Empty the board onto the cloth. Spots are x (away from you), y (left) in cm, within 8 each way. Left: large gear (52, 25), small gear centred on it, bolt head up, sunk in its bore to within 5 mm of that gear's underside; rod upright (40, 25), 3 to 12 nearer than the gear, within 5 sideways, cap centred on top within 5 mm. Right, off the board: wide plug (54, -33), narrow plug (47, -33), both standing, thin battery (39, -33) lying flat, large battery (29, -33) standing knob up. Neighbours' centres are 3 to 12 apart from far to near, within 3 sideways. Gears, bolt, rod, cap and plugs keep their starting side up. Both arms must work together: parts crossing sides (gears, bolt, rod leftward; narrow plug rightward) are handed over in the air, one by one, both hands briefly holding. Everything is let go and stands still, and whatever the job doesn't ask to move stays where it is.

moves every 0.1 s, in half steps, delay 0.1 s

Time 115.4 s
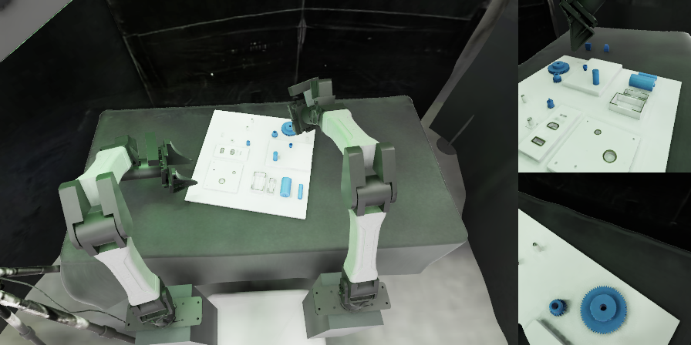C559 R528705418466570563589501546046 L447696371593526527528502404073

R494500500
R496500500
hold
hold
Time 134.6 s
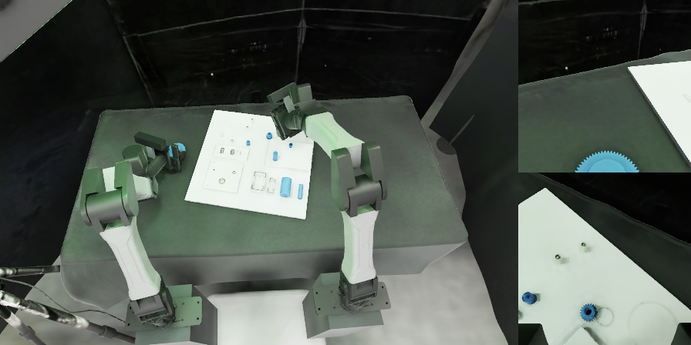C559 R514707414459571558581500558033 L421718407534525591593502464059

hold
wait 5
R480502505 L500502500500500500516
R461508512500496502500 L500502500500500500515
R449514519500494502500 L500500500500498500512
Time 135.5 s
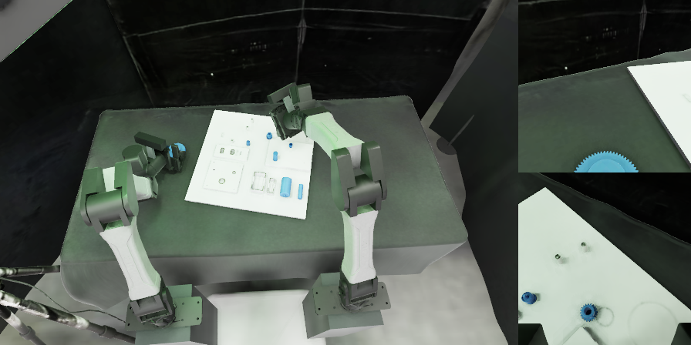C559 R512708415459571557581500559033 L421719406534525591593502464076

R441516523500494500500
R459508514
R473510513 L494488500
R483512511500502500500 L494476496
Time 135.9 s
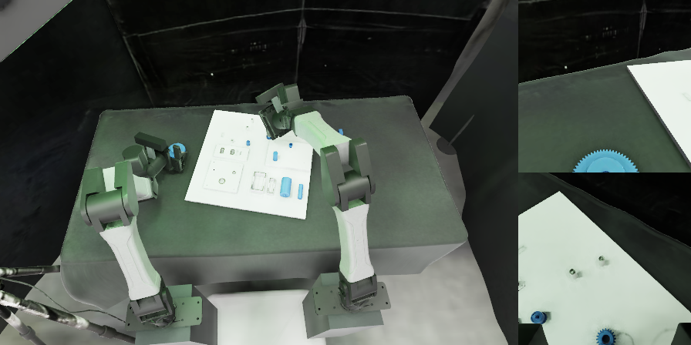C559 R504711417456571555578500563033 L422719406534525591593501464075

R489516513 L493470490
R493518512 L495464484
R495512512 L493460484
R495504514 L489458487
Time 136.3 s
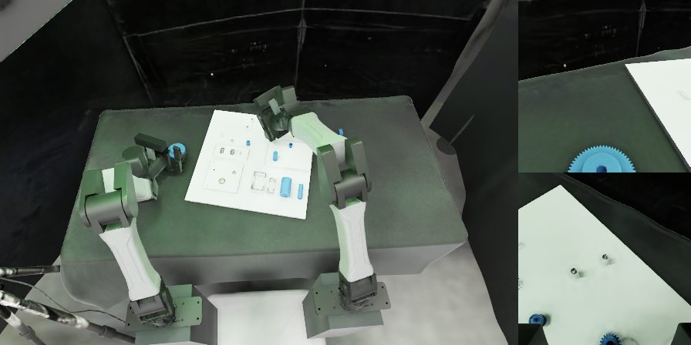C559 R503715418456572554578500563033 L422718404534526590593501464075

R493498514504504502500 L488460491
R493498514504504502500 L491464489
R493498512504504502500 L493466488
R493500512504504502500 L493464486
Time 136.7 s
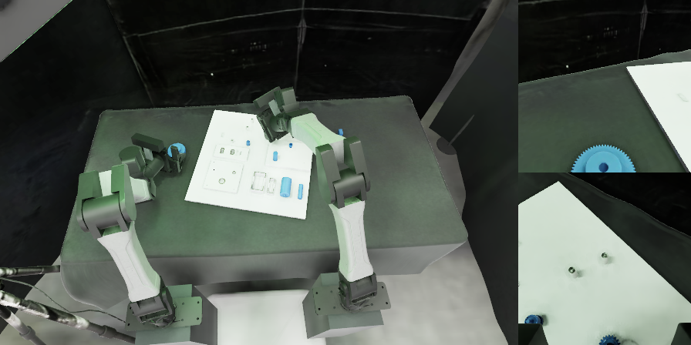C559 R503716418456572554578500563033 L421716402533526591594501465075

R493498512 L493466490
R493498510 L492468496
R494496508 L496472498
R496496508 L496474500
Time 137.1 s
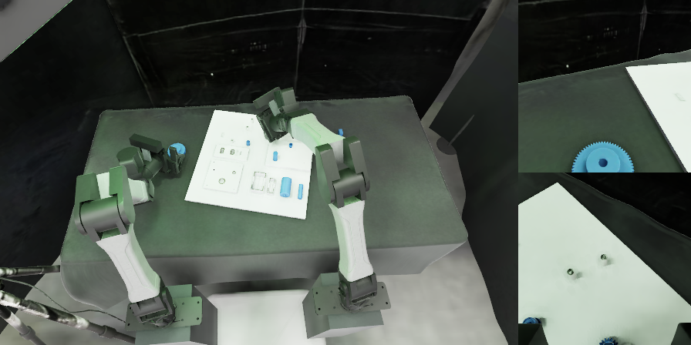C559 R503717419456571555578500563033 L420715401533526591594500465075

R494494508 L496474500
R496496508 L496472500
R496496506 L496474500
R498496504 L496482500
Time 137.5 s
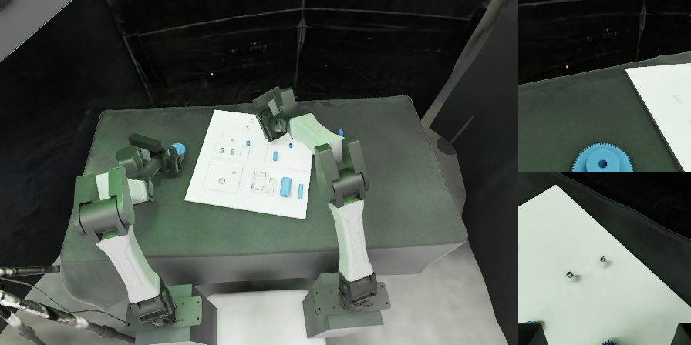C559 R502716419456571556579500562033 L420712401534525591594501465075

L498494500
L500504500
L500506500
hold
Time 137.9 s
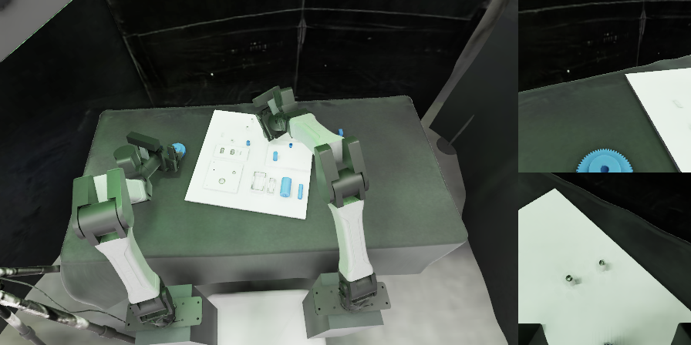C559 R502716420457570556579500561033 L420711401534525591594501465075

hold
hold
R500500498500500500494
R500500498500500500494
R502502498500500500488
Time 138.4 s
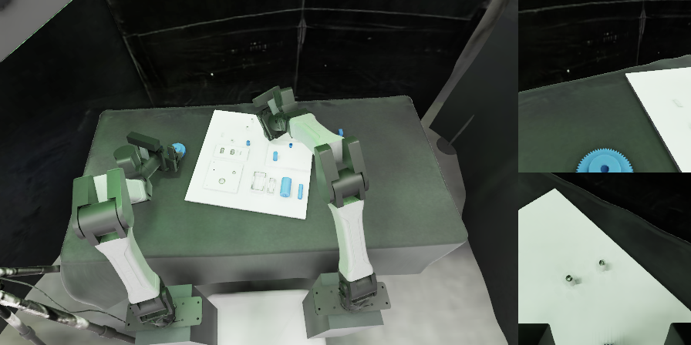C559 R502716420457570556579500561025 L420711401534525591594502465075

R502500498500500500488
R500502498500500500488
R502502498498500500492
R502502498498500500495
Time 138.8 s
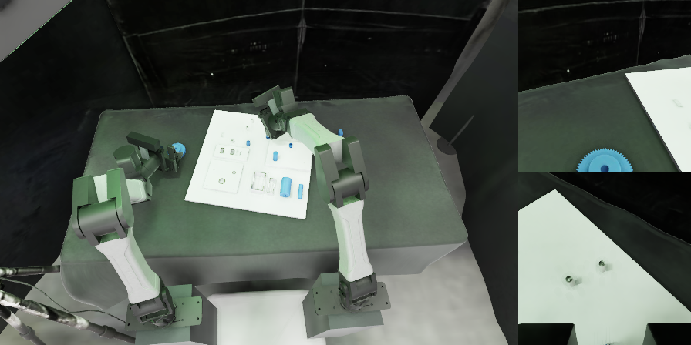C559 R502716420457570557579500561012 L420711401534525591594502465075

R502502498498500500493
R502502498498500500495
R500502498498500500495
R502502498498500500504
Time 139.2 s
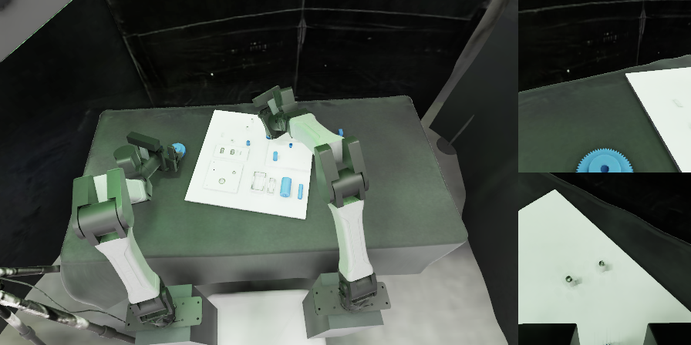C559 R502716420457570557579500561012 L420711401534525591594502465075

hold
hold
hold
hold
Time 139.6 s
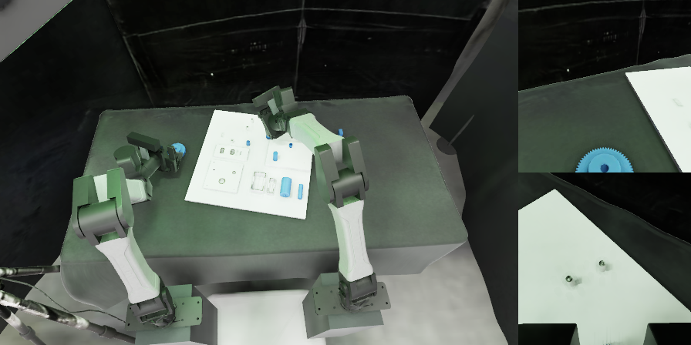C559 R502716420457570556579500561012 L420712401534525591594501465075

hold
hold
hold
hold
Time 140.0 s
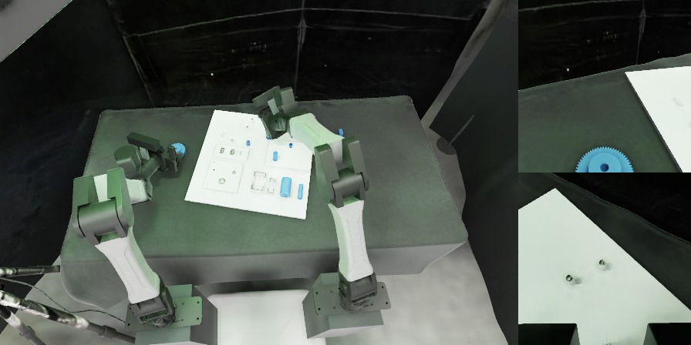C559 R502716420457571556579500561012 L420712401534525591594501465075

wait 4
R498480498 L520478493502514500500
R498458498 L541458486504524498500
R498442492502492500500 L557438477506536498494
R499432486502486502500 L568418470508542496494
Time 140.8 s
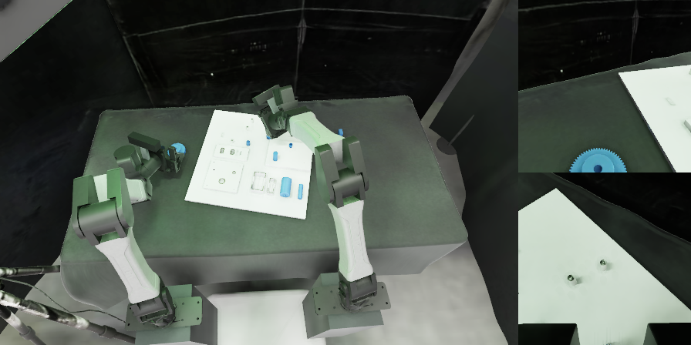C559 R502713420456571555579501562012 L423711400541525588591500458070

R498434466502472500500 L578416466512544497492
R495428454504460500500 L584426463510546497500
R495418448508452500500 L595454455508546496494
R495412446512450503500 L603476448504548494500
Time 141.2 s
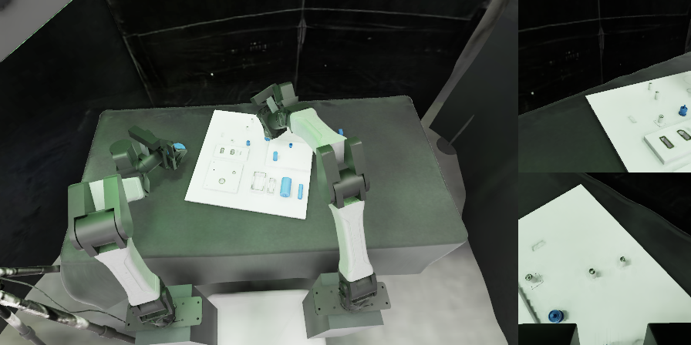C559 R500711413449573545569504573012 L433700397558518580581503441063

R498424462512462503500 L577486456502536496495
R498430460512460501500 L575490452502534494495
R499438454510456501500 L579488450504536494495
R500444464510466501500 L564488458504528496500
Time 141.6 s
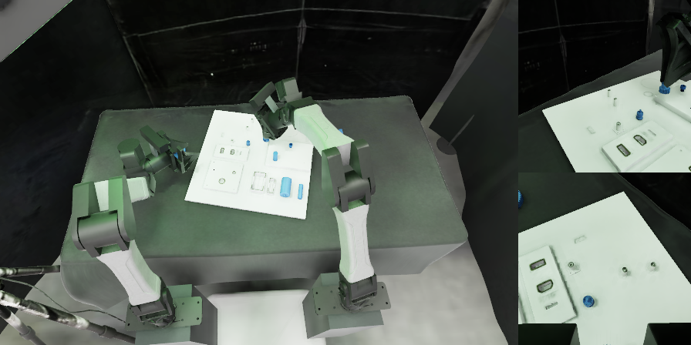C559 R499706407440573534553504585012 L443700392571515569570501428052

R500436462512462503500 L575484456506532496500
R498428458514458503500 L579482452508536494500
R500430468514466503500 L562482459508528496500
R496436460514462503500 L571484456508532494494
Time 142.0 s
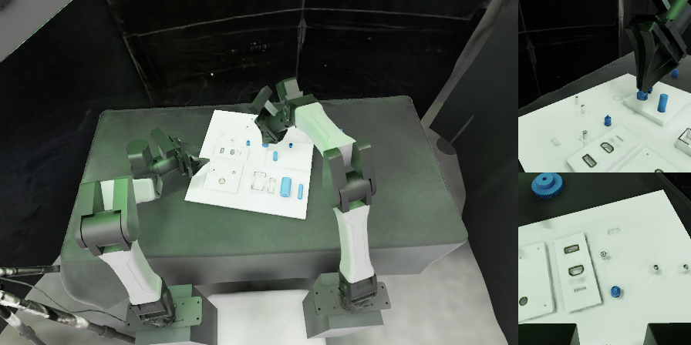C559 R498703401435573522537506593012 L454699388581512557557501418053

R493446450514458505500 L575488452506534494494
R494454458514466503500 L560490459504528494495
R493458452514462505500 L571494454502532492500
R493464444512456503500 L575500450500534492494
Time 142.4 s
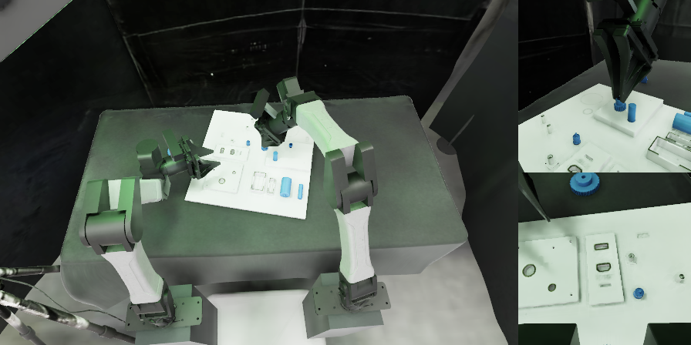C559 R498701396431572512523505597012 L464696384589508545545504411044

R495470452510464503500 L558504457498526494500
R493474446508462502500 L565508456496528494494
R491472445510460503500 L562506459496526494500
R493472452510464505500 L556508463496524494500
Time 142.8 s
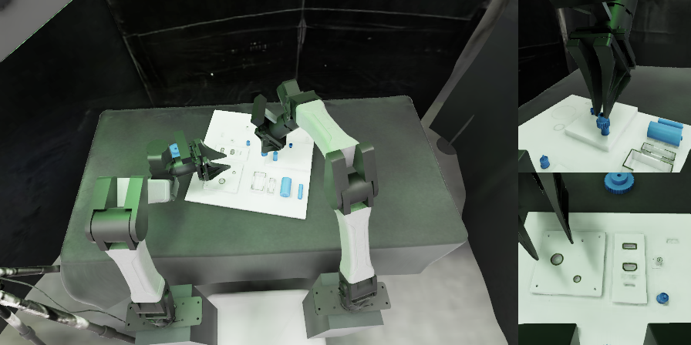C559 R498701389430571500506505600012 L473696379594505533533504406036

R491470453512466505500 L556506473496518496500
R492470462512470505500 L547502483496512496500
R494470466512472505500 L541500490498508498500
R494470468512474505500 L536498496498506498500
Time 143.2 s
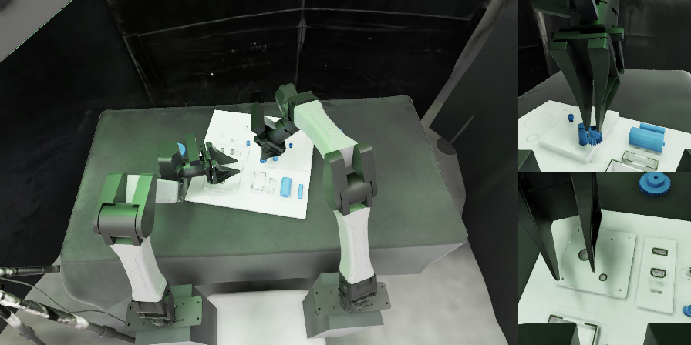C559 R497701383430571490492506599012 L481698376597504524524502403036

R495470474512478505500 L528496502
R495470482512484505500 L522496503
R495470484512484505500 L520498505
R495470486512486505500 L520500507
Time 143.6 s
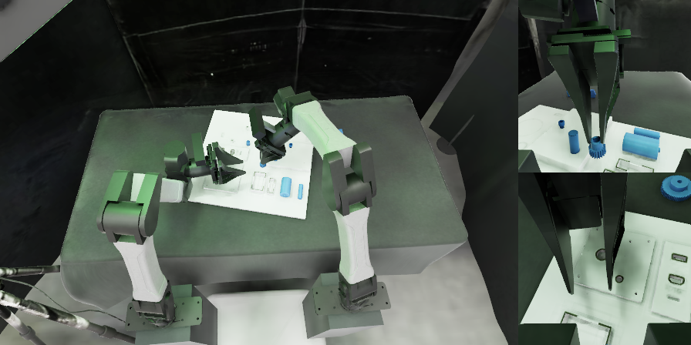C559 R497701380431570485484506599012 L484697376598503522522503402036

R493470484512484505500 L522500509
R493470486512486505500 L522500509
R493470490512488505500 L516500507
R494470496512492505500 L510500505
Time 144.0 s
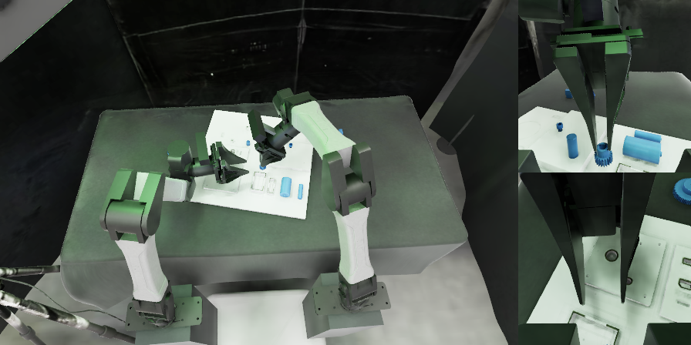C559 R496701377432570481479506598012 L487698376598503521521503402036

R496470500512494505500 L506500502
R496470502512496505500 L506498502
R496470502512496505500 L506498502
R496470502512496505500 L506500502
